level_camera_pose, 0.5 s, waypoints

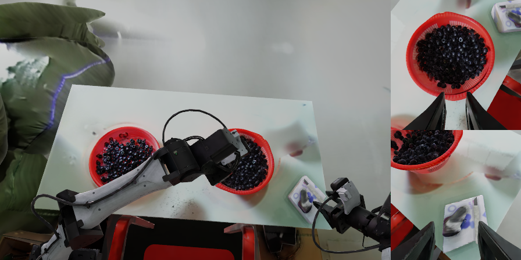R 384 753 135, -40 72 57, 82 0 57, 51. L 88 692 226, 47 84 27, 49 0 -87, 26. Camera 909, 1 90 43, 100 -1 0
R596688284460572557582500557051 L522673306547584527549500413026

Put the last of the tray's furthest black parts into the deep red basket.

done
